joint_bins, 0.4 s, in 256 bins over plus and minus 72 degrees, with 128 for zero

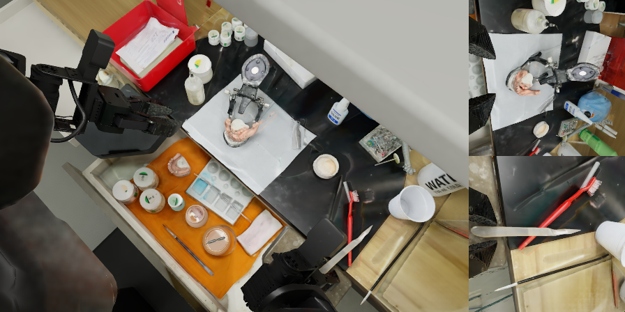R joints -49 -70 107 -128 -92 -7 -76, 295 -323 8, 47 -35 -81, -18 -94 30, 22. L joints 35 6 12 -159 45 77 7, 289 117 131, 63 -41 -66, -19 -91 38, 47. Camera 151 -185 761, 25 23 -94, 69 -73 0

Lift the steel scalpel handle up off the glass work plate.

129 128 128 128 130 127 128 14 128 128 128 128 128 128 128 124
